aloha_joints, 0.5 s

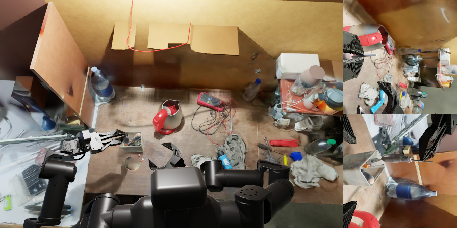R joints -32 -47 88 -130 -41 9 -36, 301 89 245, 60 72 -34, 76 -65 -2, 95. L joints 27 49 24 -124 32 18 -62, 357 214 333, 32 -86 -39, -94 -35 -1, 4. Camera 39 19 1462, 34 -2 -94, -4 -100 1
[0.474, 0.848, 0.412, -2.167, 0.559, 0.314, -1.086, 0.04, -0.558, -0.827, 1.538, -2.270, -0.715, 0.157, -0.625, 1.00]

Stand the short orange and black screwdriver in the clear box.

[0.416, 0.808, 0.323, -2.109, 0.549, 0.242, -1.078, 0.00, -0.558, -0.827, 1.538, -2.270, -0.715, 0.157, -0.625, 1.00]
